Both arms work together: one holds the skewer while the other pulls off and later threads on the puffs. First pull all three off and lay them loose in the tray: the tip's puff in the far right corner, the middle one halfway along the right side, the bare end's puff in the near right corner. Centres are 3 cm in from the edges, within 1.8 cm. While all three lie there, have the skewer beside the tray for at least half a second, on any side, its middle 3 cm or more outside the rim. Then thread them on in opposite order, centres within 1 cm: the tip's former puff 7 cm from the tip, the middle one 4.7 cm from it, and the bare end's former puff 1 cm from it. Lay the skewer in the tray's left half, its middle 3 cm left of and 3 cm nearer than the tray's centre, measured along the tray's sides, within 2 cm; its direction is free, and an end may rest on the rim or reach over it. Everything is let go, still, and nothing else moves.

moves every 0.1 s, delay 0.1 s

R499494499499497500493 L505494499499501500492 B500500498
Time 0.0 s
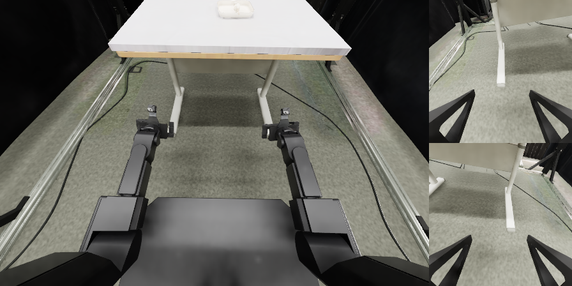C560 R571627350508551586599486499099e577605232 L437626352492551586599515500099e428605234

R497489497498494499493 L510486499498503500492
R498472496498490498488 L521470498496506500486
R496461494497486497493 L531458497495509500492
R496451494498483496488 L536446498496511499487
R495449493498482496493 L534440500496511500492
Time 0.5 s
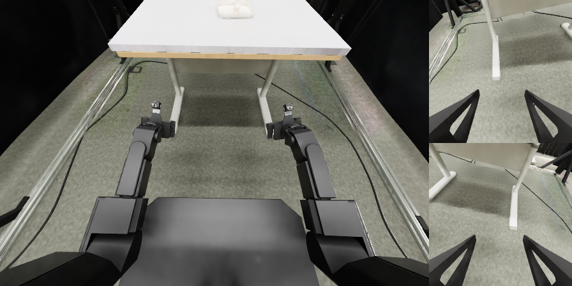C560 R569620346495558581598486517083e585603232 L445620347498563577599514491081e428605235

R496445496499482496488 L533437501497510500486
R495445496499482496492 L534440500497510500491
R496448495498482495488 L536442499496511500487
R496449495498482496493 L537443499496511499492
R494451495498482496488 L539442498496511499487
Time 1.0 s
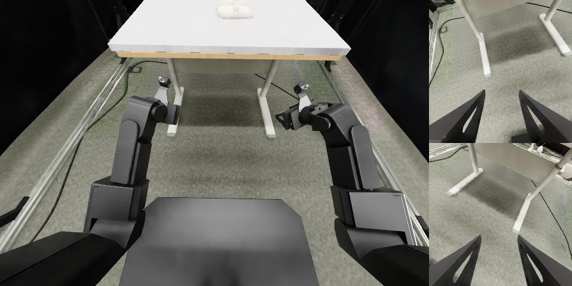C560 R566597342472566570586486549063e601594239 L459598343509576565595512473059e426599250

R494453494498482495493 L541444497496511499492
R493454493497481495488 L534445497496512503487
R495454494497482495493e538452529 L518449495495512510491e418368588
R496455495497482495488e539445529 L527447493495512507486e465380574
R499460492496482493493 L535447492496513505492
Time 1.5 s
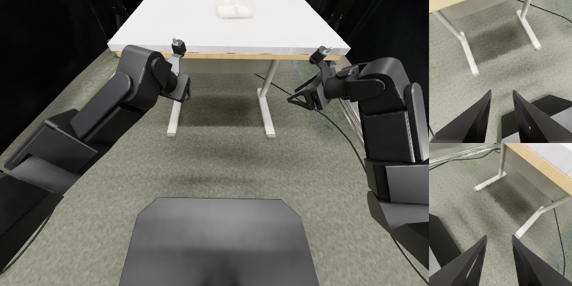C560 R562573338453571552564487576043e615577253 L476574340522584549590501457036e404565283

R496461496496483495494 L537453496496511502500
R495463499495483496500e517448529 L536457503496509501500e521437535
R497464506494483495500e517437531 L539458515499506501500e529445533
R506465512494485493500 L535458529502501502500
R502467518494485495500 L537465531
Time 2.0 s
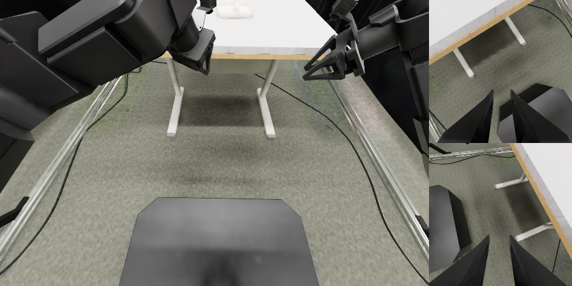C560 R558551335443578528533491594035e626549267 L493553340526588538583499444030e410531302

R500470520494485495500e498423530 L538468532
R504471521494487494500e494419527 L534467532e536458517
R508472521494489494500 L532467531e534455513
R506483518494492495500 L522472526503499502500
R502490516496496496500e483457514 L517481518
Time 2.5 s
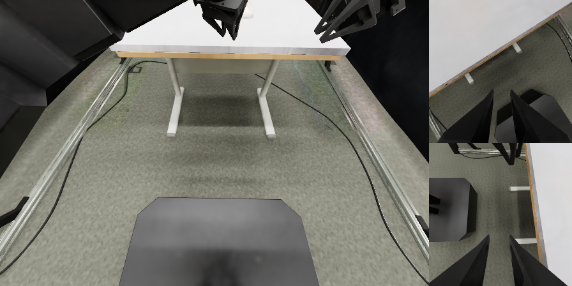C560 R557534340442582504504498600035e624516279 L510539353526589538583500444030e426515311

R499498508498498497500 L509493509
R502503505 L504495505e504486500
R500502503 L503494502e501486499
R500502503 L499492503
R499502503 L501494502
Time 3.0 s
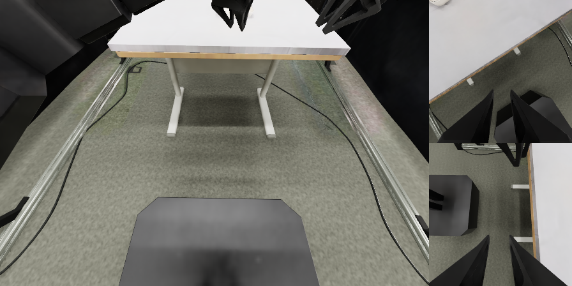C560 R558532343445583500501500600035e621507282 L514537355526589537583500444030e431510312

R499502502 L501496502
R499501501 L500496501
L500497501
L500498500
hold
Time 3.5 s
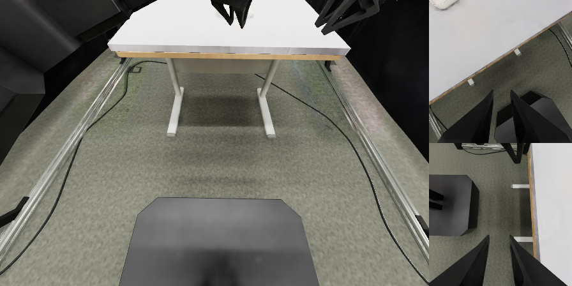C560 R558533343445584500501500600035e621507283 L513536356526589538583500444030e431508312

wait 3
Le499485498
Le498471495
L497497502e498462493
L496499501e498462491
L497503500e501460490
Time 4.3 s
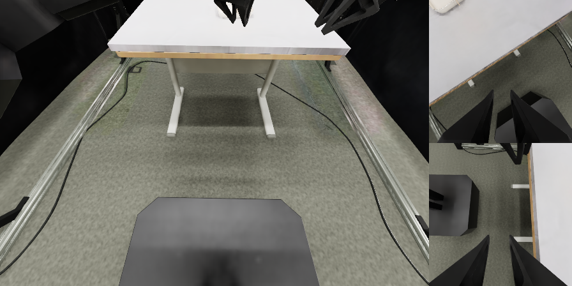C560 R558533343445584500501500600035e621507283 L515535356527588539582500443030e431500310

L497502500e503457488
L497499502
L496498503
L499502500
L499502499
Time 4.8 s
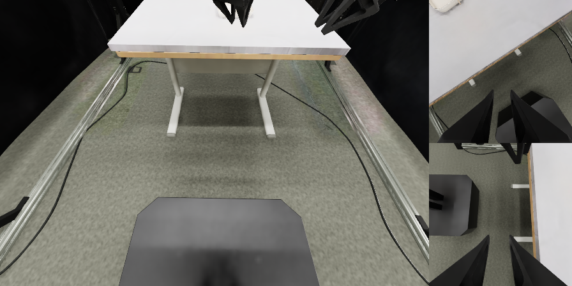C560 R558533343445584500501500600035e621507283 L514535356526589539582501443030e432490308

hold
hold
hold
hold
hold
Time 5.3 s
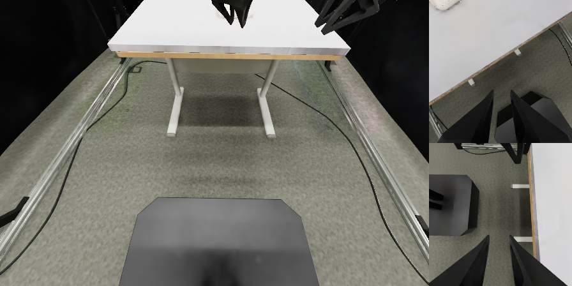C560 R558533343445584500501500600035e621507283 L514535356525589539583501444030e432488307

hold
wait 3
B504497503
B508494505
B512491507
B515488508
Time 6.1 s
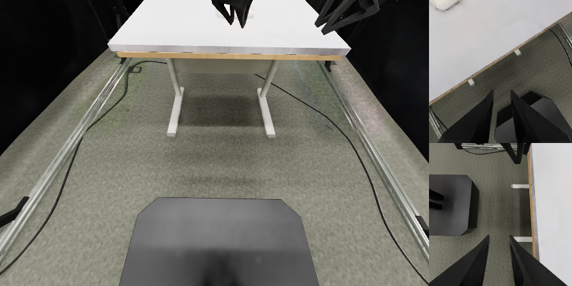C560 R558533344445584500500500600035e621507283 L514535356526589539583500444030e432487307

B516487509
B516486509
B516486508
B515486508
B515486509
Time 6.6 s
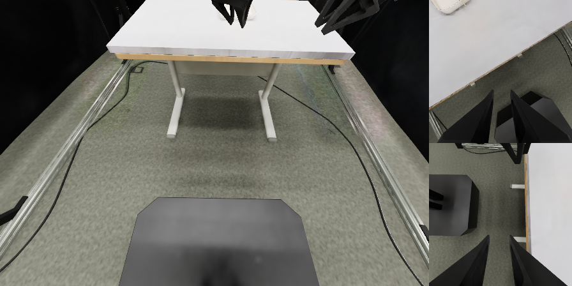C560 R561534342445584500500500600035e624507282 L517536354525589539583500444030e435488305

B516486509
B516487509
B516487509
B516487509
B516486509
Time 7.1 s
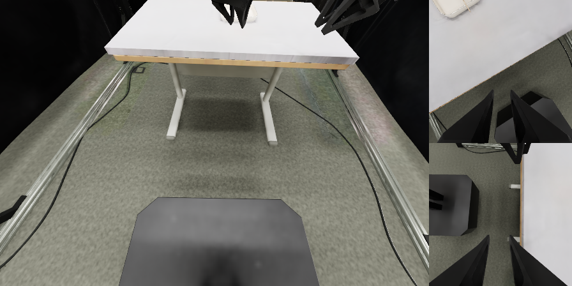C560 R560533344445584500501500600035e623507284 L516535357526589539583500444030e434487309

B516486509
B516486508
B516486508
B516486509
B516486509
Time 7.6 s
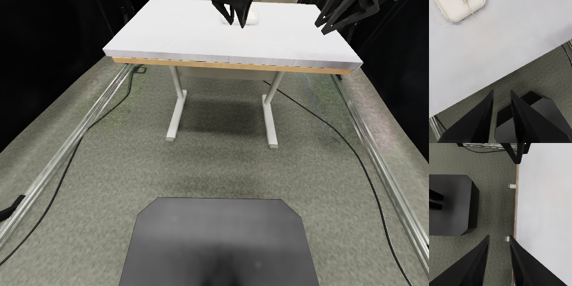C560 R562532344445584500501500600035e625506283 L518535357526589539583500444030e436487308

B516486509
B516487509
B516487508
B515487508
B515486509
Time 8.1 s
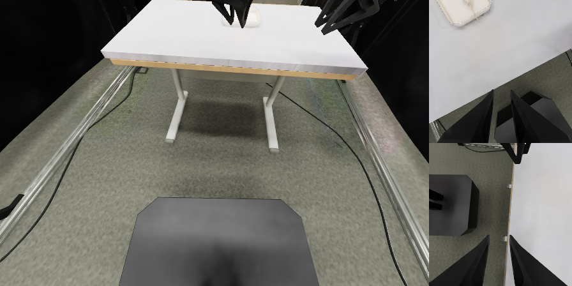C559 R556533339445584500500500600035e620507279 L512536352526589539583500444030e430488302

B515486509
B516486509
B516486509
B516486509
B516486509
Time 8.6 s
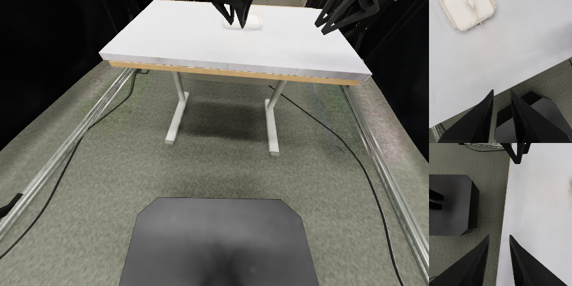C559 R557530349445584500500500600035e620503289 L512532361525589539583500445030e431484312

B516486509
B516486509
B516486508
B516487508
B516487508
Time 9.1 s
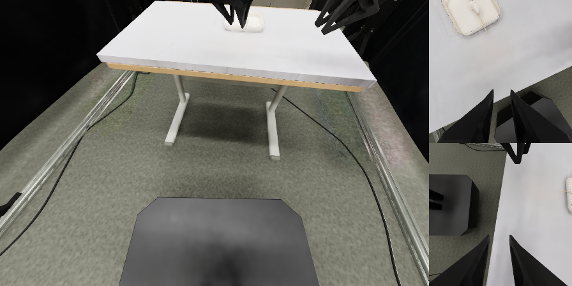C559 R559533346445584500500500600035e622507286 L515536358525589539583500445030e433488308

B515487509
B515486509
B515486509
B516486509
B516486509
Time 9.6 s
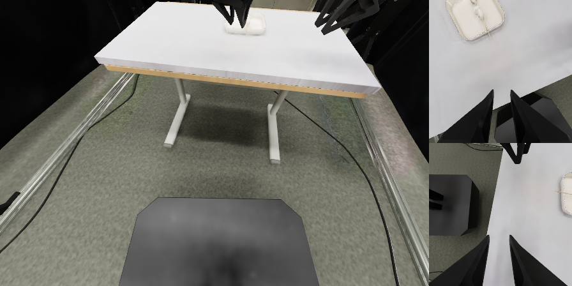C560 R555534347445584500500500600035e618508287 L510537359525589539583500444030e429489310

B516486509
B516486509
B516486509
B516487509
B515487508
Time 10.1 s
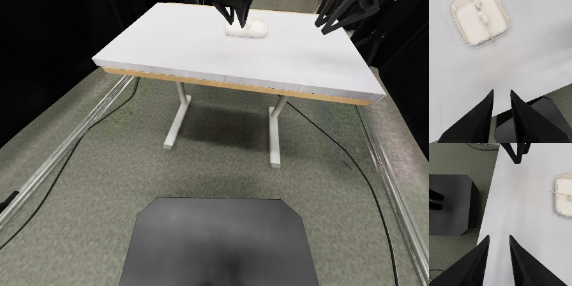C560 R557533344445584500501500600035e620506284 L513535357526589539583500444030e431487308

B515487508
B515486509
B515486509
B516486509
B516486509
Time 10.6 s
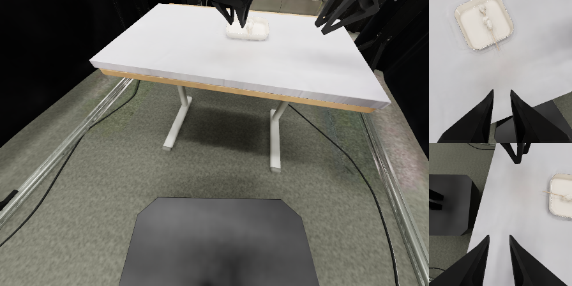C560 R560532342445584500500500600035e624506281 L516535354525589539583500444030e434487305

B516486508
B516486509
B516486509
B516486509
B516486509
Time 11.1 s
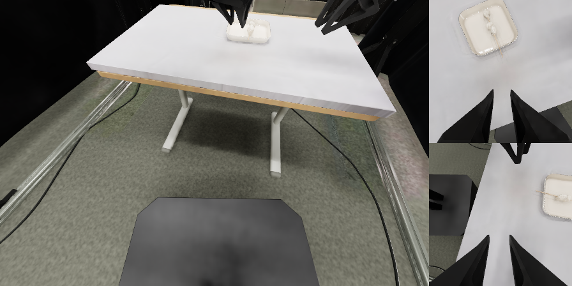C560 R558533345445584500500500600035e622506285 L514535357525589539583500445030e433487308

B515486509
B515486509
B515487509
B515487508
B516487508
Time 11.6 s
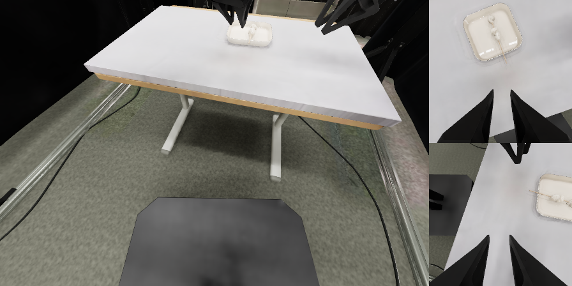C560 R560532344445584500500500600035e623506283 L516535356525589539583500444030e434487307

B516486508
B516486509
B516486509
B516486509
B515486509
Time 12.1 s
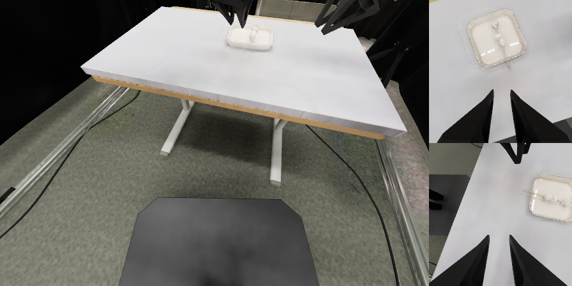C559 R563529345445584500500500600035e626503285 L519532358525589539583500444030e437484309

B515486509
B515486509
B515486509
B516486509
B516486508
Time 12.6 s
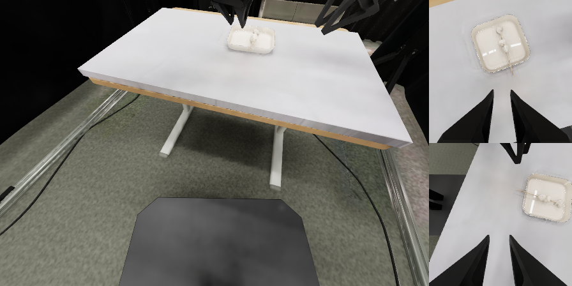C560 R558536340445584500500500600035e621510280 L514538353525589539583500445030e432490303

B512490506
B508493504
B504496502
hold
hold
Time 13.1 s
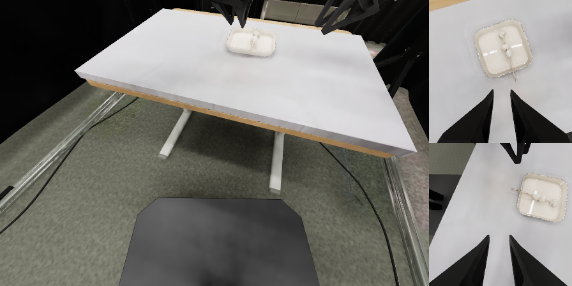C560 R559534345445584500500500600035e623507285 L515536357525589539583500444030e434488308

hold
L502501500502499499500
L504502500503498498500
L509507498506496496500
L512510497509495495500
L516517493510496495500
L521519491511496494500
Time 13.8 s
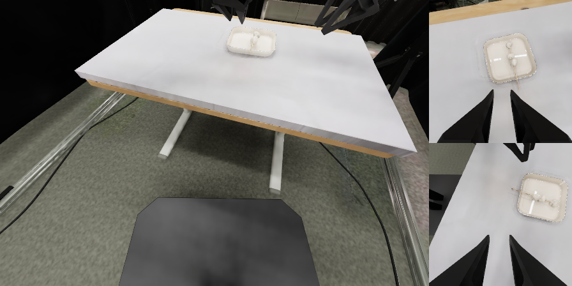C560 R559534345445584500500500600035e623507285 L515535361525580554589502455030e434490309

L523518489510496494500
L521516489508497495500
L517513491505499496500
L514511493504499496500
L511509495505498496500
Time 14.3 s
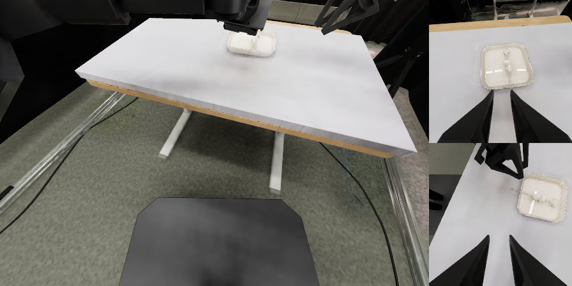C560 R559534345445584500500500600035e623507285 L521540360525567570593503465030e440499312

L513510494504498496500
L513511493503499497500
L513509493503500497500
L510508494503499497500
L508508494
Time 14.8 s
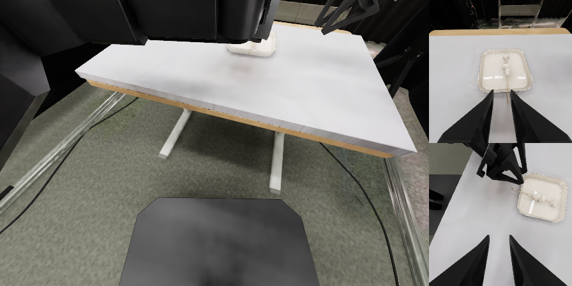C560 R559534345445584500500500600035e623507285 L524542360523558578596502470030e444504314

L508507494
L506504495
L505504496
L505504496
L505504496
L505503496
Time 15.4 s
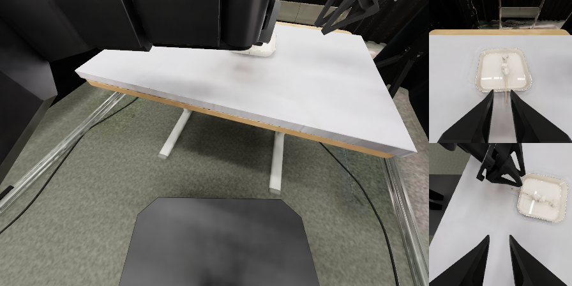C560 R559534345445584500500500600035e623507285 L525543359523558578596501471030e445506315

L503502497
hold
hold
hold
hold
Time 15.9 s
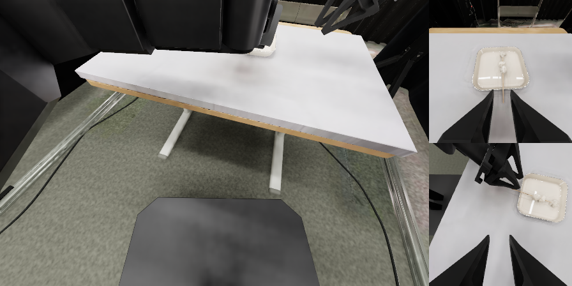C560 R559534345445584500500500600035e623507285 L526544358524558578595500470030e446508315

hold
L500502501
L501505502500501500500
L502511502
L501514503
L500514503
L500511503
L500509503
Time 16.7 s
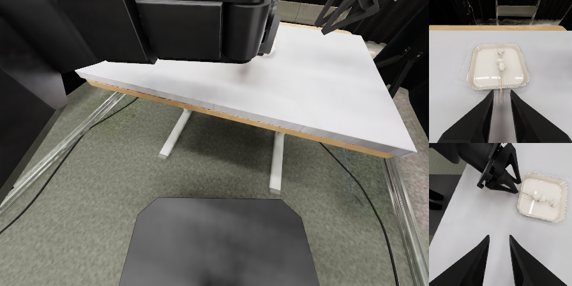C560 R559534345445584500500500600035e623507285 L527548358526558577595499468030e446511315

L500510503
L500511502
L499509502
L499507503
L499507503
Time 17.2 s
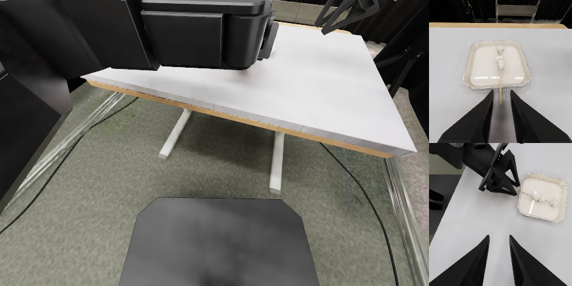C560 R559534345445584500500500600035e623507285 L527550358527557577595499468030e446514315

L498507503
L498506502
L498504503
L498504503
L498504503
L498504503
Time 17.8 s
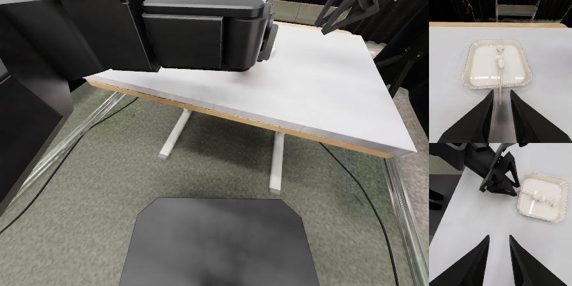C560 R559534345445584500500500600035e623507285 L527551358527558577595499468030e446514315

L499503502
hold
hold
hold
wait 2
L500500500500501500478
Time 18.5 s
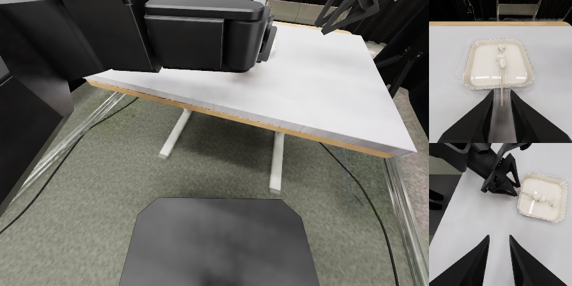C560 R559534345445584500500500600035e623507285 L527552359525558578595500469030e446514315

L500500500500501500478
L498500500500500500489
L498500500
hold
hold
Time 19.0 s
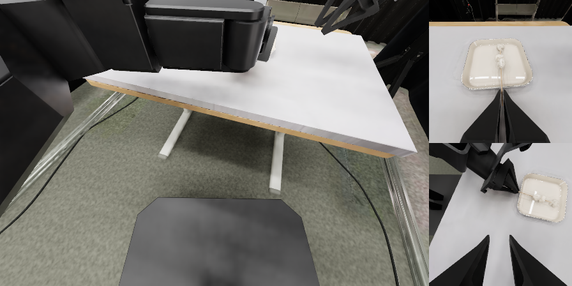C560 R559534345445584500500500600035e623507285 L528552359526558577595500468005e446514315

L500500500500500500495
L500500500500500500495
hold
hold
hold
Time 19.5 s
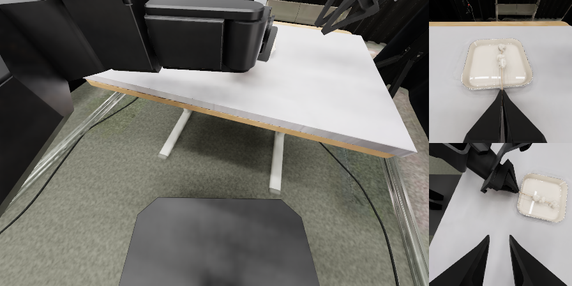C560 R559534345445584500500500600035e623507285 L528552359526558577595500468001e446514315

L500495500501500499499
L500491500502500499499
L500481500505500498499
Re498483498 L501472499508501497499
Re498479498 L497473496507506497499
R505500502 L492472497507509497499
R503501502 L481477498506512497499
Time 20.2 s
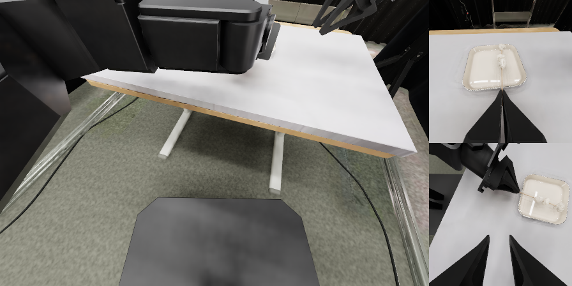C560 R558533345446584499499500600035e622503285 L528548358532552579593500463001e443514315

L480485495503515497499
Re497480497 L477489493502516498499
Re496477497 L477491492502517498499
R501501502 L477493492501517498499
R493502503500498500500 L476494494501516498499
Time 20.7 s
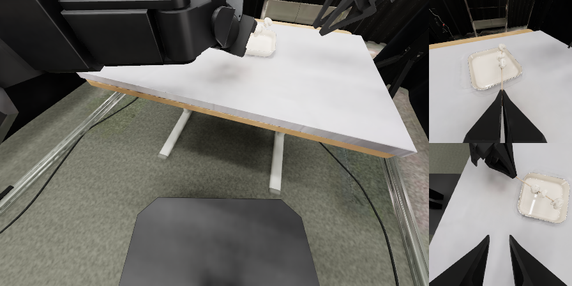C560 R559534345446584499500500600035e620498285 L520544354556547568577500436001e421513309

R478505507500494499500 L477496495500514498499
R465508512500492498500e466484525 L478497497500513499499
R465509509499492498500e467483523 L483496502500508499499
R472512507498494495500 L482496505500507498499
R471506510500494497500 L483495500500511498499
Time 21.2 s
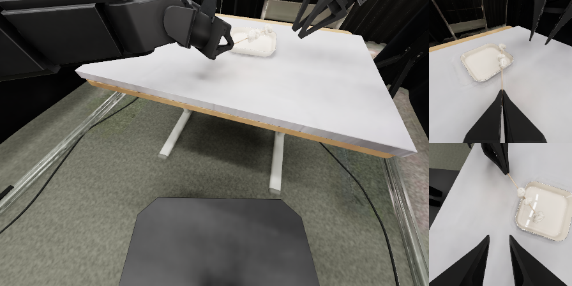C560 R549537349449586495491501600035e611496292 L512544349573547549556500417001e405513300

R472507508500494498500 L480496505500507499499
R471510503500495498500 L478495506501508498499
R477511500 L481495501501512498499
R483510498 L481496506500506499499
R486505495499497501500e492494503 L482496508500505499499
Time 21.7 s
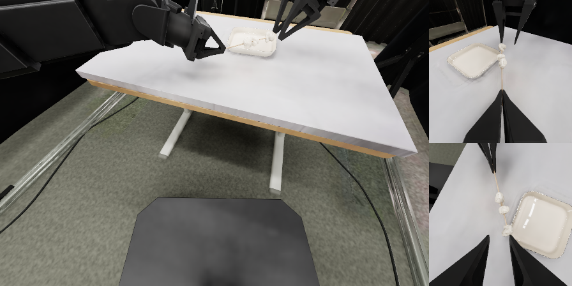C560 R540541352454588494487500599035e603496298 L506545346583546531535500406001e398513295

R486501495500497501500e492491502 L486496501501509498499
R488503495 L484495505501507498499
R491502495 L486496509
R492502494500497500500 L490498508500500499499
R492501494500497500500 L492499502500503499499
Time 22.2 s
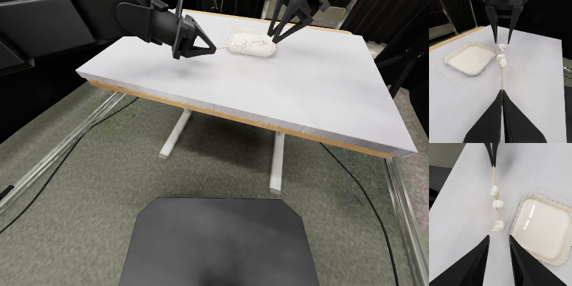C560 R537542353452588494488500599035e602497299 L501545345587545519521499402001e396513293

R492501494499496500500 L491501503500503499499
R493501494499497500500 L491501505501502500499
R492500495 L492502506
R496499496 L494502505
R498499497 L496501504
